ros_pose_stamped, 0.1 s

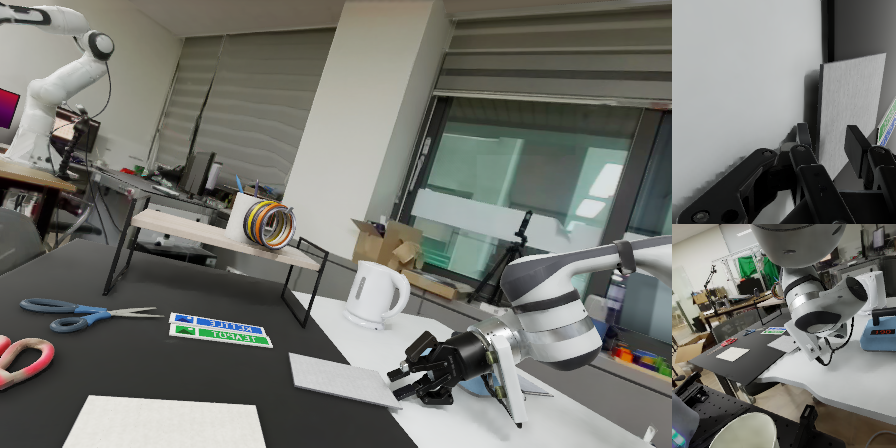R 477 -42 25, 23 78 -58, 17 55 82, 32. Camera 50 397 264, 88 -47 0, -44 -84 30
pose: {position: {x: 0.4769, y: -0.0421, z: 0.0255}, orientation: {x: 0.127, y: 0.879, z: 0.455, w: 0.063}}
gripper: {position: 0.0324}

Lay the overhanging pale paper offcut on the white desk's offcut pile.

pose: {position: {x: 0.4837, y: -0.0412, z: 0.0264}, orientation: {x: 0.122, y: 0.878, z: 0.458, w: 0.064}}
gripper: {position: 0.0328}
